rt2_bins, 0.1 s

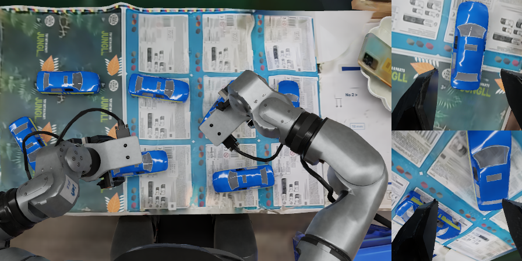R 294 -112 82, 3 -7 -100, 73 69 -3, 60. L 191 123 85, 7 -36 -93, -97 -24 2, 60. Camera 150 3 865, 13 -3 -99, 1 -100 3

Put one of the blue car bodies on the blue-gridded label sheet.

0 129 130 127 127 128 132 63 128 127 127 128 128 126 63
